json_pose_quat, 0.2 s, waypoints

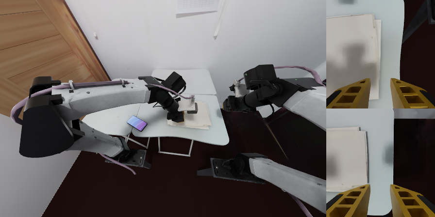R 261 -253 161, 45 0 -89, 1 -100 1, 26. L 195 -13 149, 5 -53 -84, -100 -1 -6, 25. Camera -60 31 554, 59 12 -80, 12 -99 -6
{"right": {"position": [0.261, -0.253, 0.161], "rotation": [0.003, 0.973, 0.004, 0.232], "gripper": 0.026}, "left": {"position": [0.195, -0.013, 0.149], "rotation": [0.176, 0.675, -0.683, 0.218], "gripper": 0.025}}

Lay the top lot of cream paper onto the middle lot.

{"left": {"position": [0.199, -0.013, 0.163], "rotation": [0.177, 0.672, -0.679, 0.237], "gripper": 0.026}}
